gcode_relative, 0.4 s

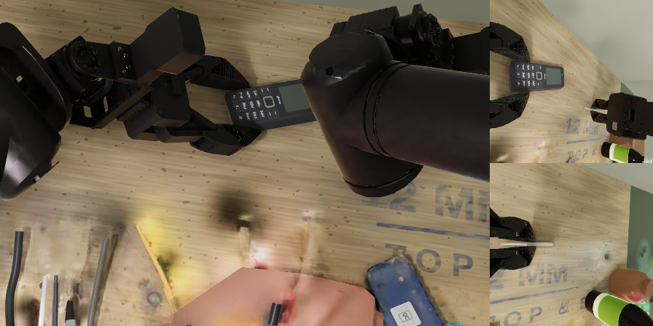R 525 -333 15, -5 -55 -84, -99 10 0, 6. L 579 -97 11, 19 -79 -58, -98 -19 -6, 52. Camera 151 -3 853, 39 -9 -92, -4 -100 9

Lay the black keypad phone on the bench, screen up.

T1 G91 G1 X0.9 Y0.1 Z1.1 A-0.1 B-0.1 C0.0 S0.1
T2 G91 G1 X-0.5 Y-0.2 Z0.8 A0.0 B0.0 C0.0 S46.3
